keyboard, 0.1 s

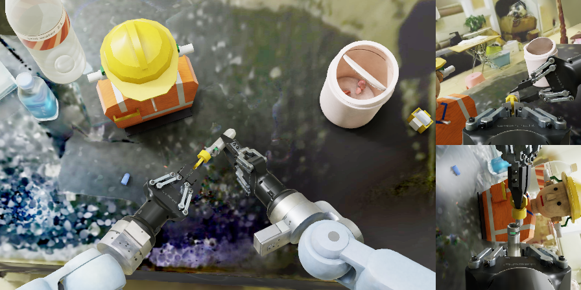R 12 1088 357, -57 33 75, 0 -92 40, 20. L -35 1057 307, 55 33 77, 74 24 -63, 6. Camera 1231, 0 95 31, 100 0 0

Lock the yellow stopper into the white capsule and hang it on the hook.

R> x20 L> z12
